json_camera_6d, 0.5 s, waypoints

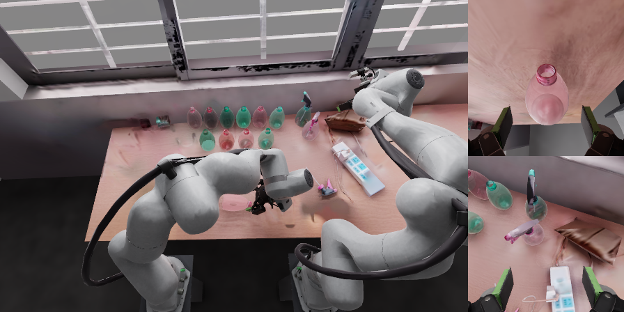R 489 -220 1143, -19 4 98, 90 -38 19, 88. L 63 199 1192, -60 35 72, -8 87 -49, 87. Camera 1219, -2 -49 -87
{"right": {"position": [0.489, -0.220, 1.143], "rotation": [-0.379, -0.925, -0.035, 0.905, -0.378, 0.195], "gripper": 0.088}, "left": {"position": [0.063, 0.199, 1.192], "rotation": [0.798, 0.346, 0.493, -0.076, 0.870, -0.488], "gripper": 0.087}}

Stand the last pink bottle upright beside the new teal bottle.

{"right": {"position": [0.489, -0.220, 1.143], "rotation": [-0.379, -0.925, -0.035, 0.905, -0.379, 0.195], "gripper": 0.088}, "left": {"position": [0.036, 0.225, 1.240], "rotation": [0.806, 0.334, 0.489, -0.067, 0.873, -0.484], "gripper": 0.087}}
